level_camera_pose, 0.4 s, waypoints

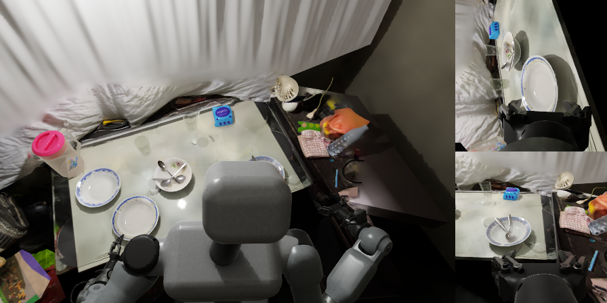R 454 1144 450, -31 58 76, 92 -2 39, 89. L -427 1256 271, 4 57 82, -3 82 -57, 88. Camera 1372, 2 86 51, 100 -3 0
R614786363469558576592498539089 L393814318504557582497582443088

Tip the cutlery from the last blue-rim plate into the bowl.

R614786363468557575592498540089 L393813318504557582497582443089
